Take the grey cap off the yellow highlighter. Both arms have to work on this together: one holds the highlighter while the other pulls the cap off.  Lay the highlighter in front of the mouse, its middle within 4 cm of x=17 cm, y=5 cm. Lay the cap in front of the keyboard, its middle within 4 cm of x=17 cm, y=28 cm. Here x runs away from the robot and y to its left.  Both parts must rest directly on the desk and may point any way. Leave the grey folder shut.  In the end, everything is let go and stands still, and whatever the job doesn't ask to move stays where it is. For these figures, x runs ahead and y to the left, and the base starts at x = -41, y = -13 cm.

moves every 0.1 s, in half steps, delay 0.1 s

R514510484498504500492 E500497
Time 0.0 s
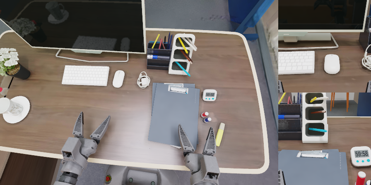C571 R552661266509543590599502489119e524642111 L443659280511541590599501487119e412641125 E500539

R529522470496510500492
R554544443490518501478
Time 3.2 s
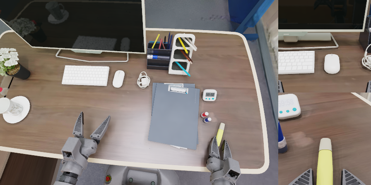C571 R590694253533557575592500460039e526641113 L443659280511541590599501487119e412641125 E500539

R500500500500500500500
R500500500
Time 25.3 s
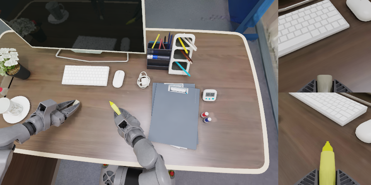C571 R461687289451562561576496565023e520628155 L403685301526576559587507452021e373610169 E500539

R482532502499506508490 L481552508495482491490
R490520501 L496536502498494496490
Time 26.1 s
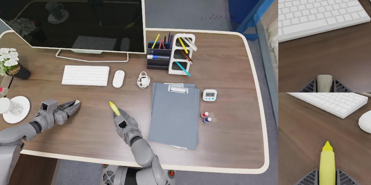C571 R458694290451561562578500562023e516628154 L400694303525576560592500462021e377612170 E500539

R496500500 L496504497
L496504497
L496504497
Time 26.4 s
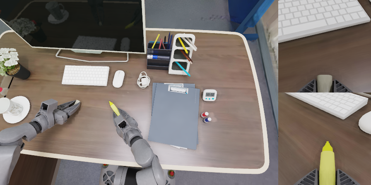C571 R458694290450561562578500562023e516628154 L400694303525576560592500462022e377612170 E500539

L498504498
L498502498
R498500498500500500524 L498502498498500500524
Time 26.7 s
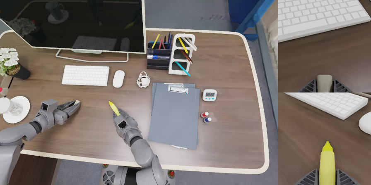C571 R458693290450560562578500562023e516628154 L400694303524576560592501462022e377612170 E500539

R498500500500500500524 L500500498498500500524
R500500500500500500518 L502500500500500500518
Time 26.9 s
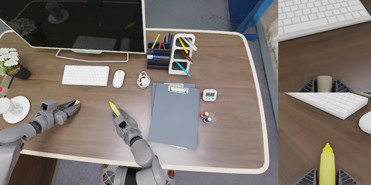C571 R458694290450560562578500562035e516628154 L399694303524577560593500462034e377612170 E500539

hold
hold
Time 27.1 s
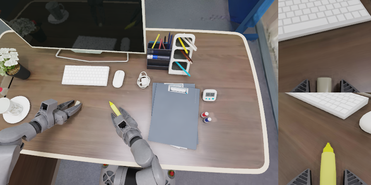C571 R458694290450560562578501562044e516628154 L399694303524577560593500462043e377612171 E500539

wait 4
R503480496 L498478496
R507460491 L497458492
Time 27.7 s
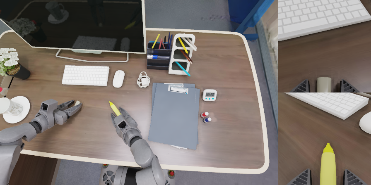C571 R457694290450560562578501562044e516628154 L400694303524577560593500462044e377612170 E500539

R521432477505500505500 L489422477508500497500
R534412466511502511500 L486398465515500494500
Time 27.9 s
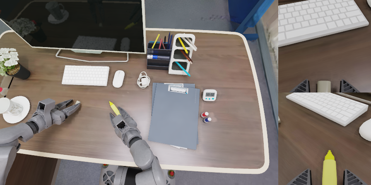C571 R457686289449559563578500563044e519630153 L399687302524575561593501462044e375613168 E500539

R534430464511502509500 L483420462513500494500
R526460467509500507500 L490452465510500497500
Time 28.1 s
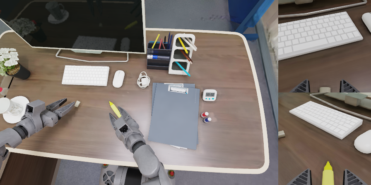C571 R460676287447553566578501562044e523634148 L398676300526570566593501462044e370615162 E500539

R516486480 L495480478
R509502491 L499500488
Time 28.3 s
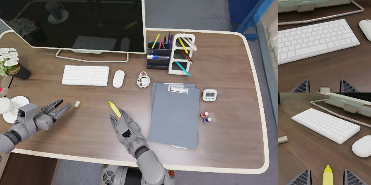C571 R462673284446550567578500562044e526637145 L397671297527568568593501462044e368617159 E500539

R502504498 L499506494
hold
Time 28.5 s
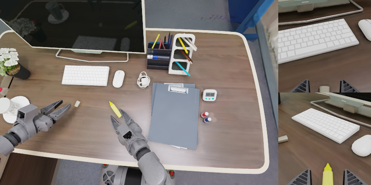C571 R463673283446550568578500562044e527637144 L397671297527568568593502462044e368618158 E500539

hold
hold
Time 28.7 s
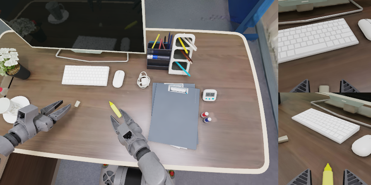C571 R463673283446550568578500562044e527637144 L397671296527568568593501462044e368618158 E500539

hold
hold
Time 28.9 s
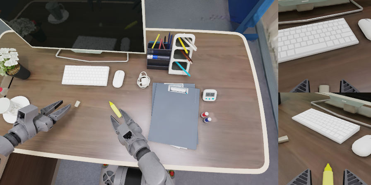C571 R463673283446550567578501562044e527637144 L397671296527568568593501462044e368618157 E500539

hold
hold
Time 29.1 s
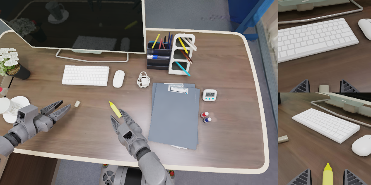C571 R463673283446550567578501562044e527637144 L397671296527568568593501462044e368618157 E500539

hold
hold
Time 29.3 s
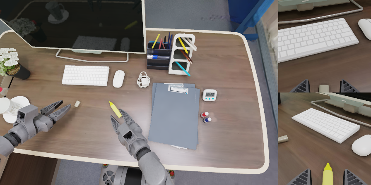C571 R463673283446550567578501562044e527637144 L397671296527568568593501462044e368618157 E500539

hold
hold
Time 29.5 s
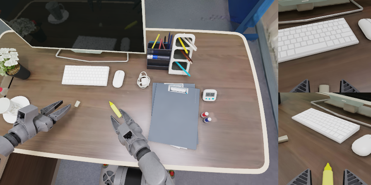C571 R463673283446550567578501562044e527637144 L397671296527568568593501462044e368618157 E500539

hold
hold
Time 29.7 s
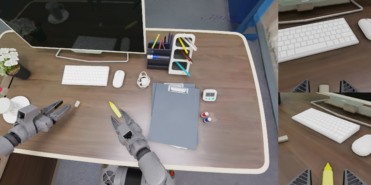C571 R463673283446550567578501562044e527637144 L397671296527568568593501462044e368618157 E500539

hold
hold
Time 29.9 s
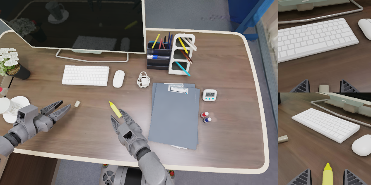C571 R463673283446550567578501562044e527637144 L397671296527568568593501462044e368618157 E500539

done
